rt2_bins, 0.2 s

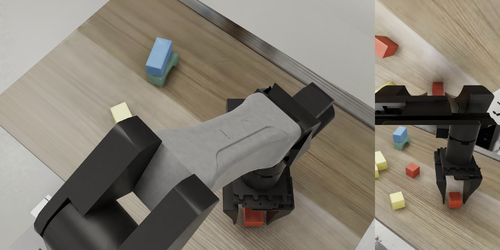R 254 -64 29, -2 1 -100, 63 -77 -2, 48. Camera 49 -107 750, 33 28 -90, 64 -77 0

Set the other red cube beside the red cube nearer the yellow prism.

0 128 128 128 128 127 128 87
